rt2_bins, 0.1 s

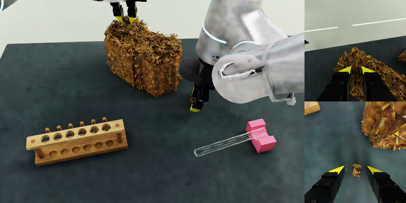R 673 -93 21, 3 24 -97, 99 -16 -1, 51. L 858 108 184, 24 -4 -97, -16 -99 0, 18. Camera 90 17 692, 66 2 -75, 0 -100 -3

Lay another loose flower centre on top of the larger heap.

0 128 128 127 127 128 128 220 128 128 128 128 127 128 163
